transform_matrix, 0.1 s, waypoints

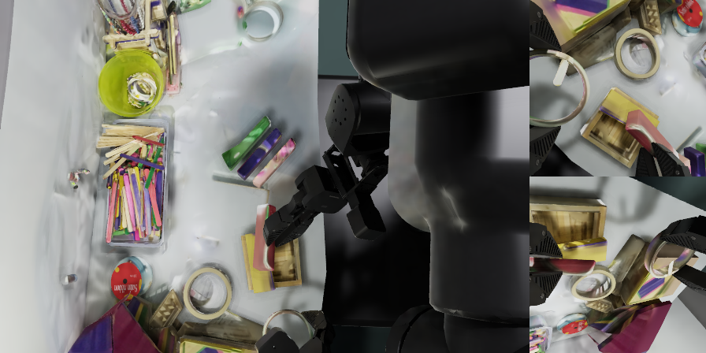R 156 113 94, 53 54 -65, 79 -4 62, 16. L 125 285 107, 24 -24 -94, -71 -70 0, 86. Camera 171 161 1131, 1 -15 -99, -100 -5 0
right matrix: -0.310 0.787 0.534 0.156 0.838 -0.039 0.544 0.113 0.449 0.616 -0.647 0.094; gripper: 0.016
left matrix: 0.662 -0.711 0.238 0.125 -0.669 -0.704 -0.240 0.285 0.338 0.000 -0.941 0.107; gripper: 0.086

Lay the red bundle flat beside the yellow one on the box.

right matrix: -0.541 0.634 0.553 0.118 0.776 0.123 0.618 0.144 0.324 0.764 -0.558 0.090; gripper: 0.001
left matrix: 0.663 -0.709 0.239 0.124 -0.666 -0.705 -0.243 0.284 0.341 0.001 -0.940 0.106; gripper: 0.072
